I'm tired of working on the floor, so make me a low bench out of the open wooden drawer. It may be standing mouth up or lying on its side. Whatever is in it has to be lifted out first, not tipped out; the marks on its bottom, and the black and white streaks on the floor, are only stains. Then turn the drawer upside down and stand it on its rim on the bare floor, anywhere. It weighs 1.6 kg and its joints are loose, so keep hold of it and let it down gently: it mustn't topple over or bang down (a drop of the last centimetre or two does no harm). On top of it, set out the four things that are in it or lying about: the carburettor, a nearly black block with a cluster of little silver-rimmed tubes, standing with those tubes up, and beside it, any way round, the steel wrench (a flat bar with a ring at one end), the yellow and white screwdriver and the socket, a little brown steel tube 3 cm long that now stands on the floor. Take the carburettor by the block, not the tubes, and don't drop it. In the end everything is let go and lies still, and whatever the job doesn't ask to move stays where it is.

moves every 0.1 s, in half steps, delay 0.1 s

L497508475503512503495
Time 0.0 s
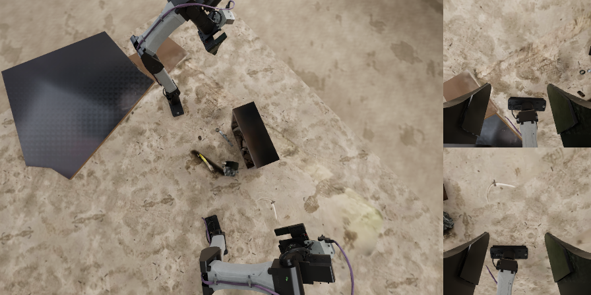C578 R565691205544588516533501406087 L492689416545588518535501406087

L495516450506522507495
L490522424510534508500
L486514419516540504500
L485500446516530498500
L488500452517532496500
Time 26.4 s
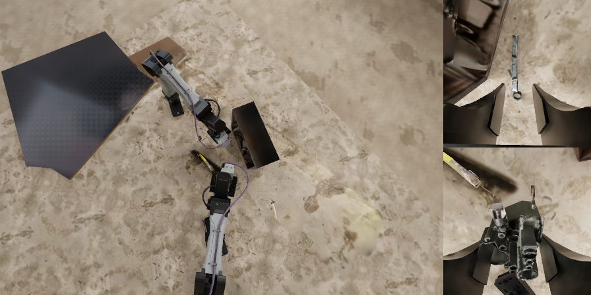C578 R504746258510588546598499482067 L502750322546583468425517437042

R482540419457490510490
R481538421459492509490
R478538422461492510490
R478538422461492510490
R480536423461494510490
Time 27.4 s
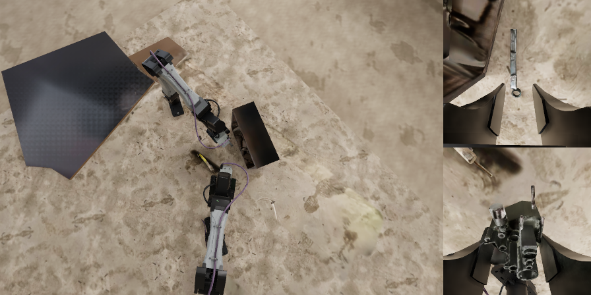C578 R502750251505594534599500487067 L501751323545584469424517437042

R496510472488500502490 L503496497
R499508480493500501490 L503496499
R499506487 L503496497
R500504494 L502496496
L502496496
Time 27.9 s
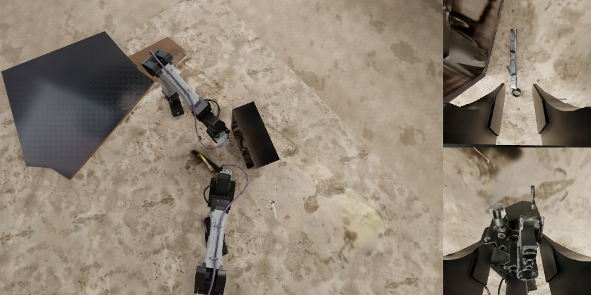C578 R501751247504596528599500487067 L500751323545584469424517437042

L503496497
L503496497
L503496497
L502496496
L503496497
R498498504 L503496497
R499498502 L503496499
L501496498
hold
R500498504
R500498504
R500518504 L517520501
R500540504 L533544503
R500548504 L537566504
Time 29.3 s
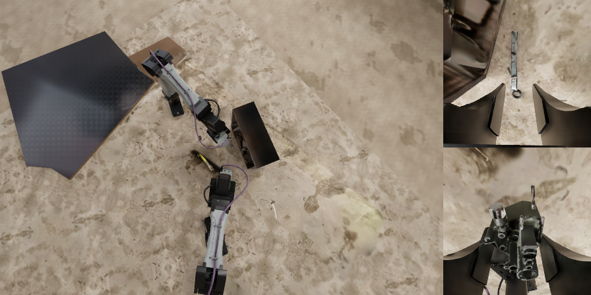C578 R501753247503596528599500487067 L502750323547583468425518436042

R501544509 L528588505504504506500
R502534516 L513582501504506506500
R501528518 L505564493502508505500
R502524516 L501548492498506504500
R501524513 L501542492498506504500
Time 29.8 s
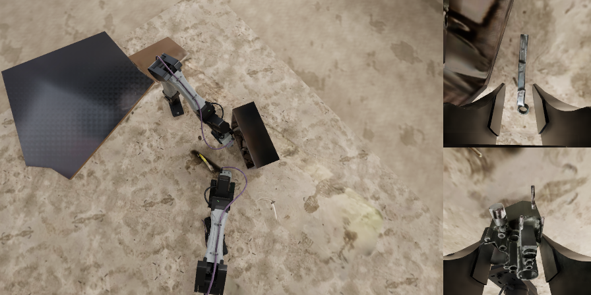C578 R501760246504596528599500487067 L507760324548583470426519435042

R500520511 L495544496500506504500
R501516507 L494546498501506507500
R501510507 L492540499503506508500
R500510506 L492534499503506508500
R500510504 L491530501503506508500
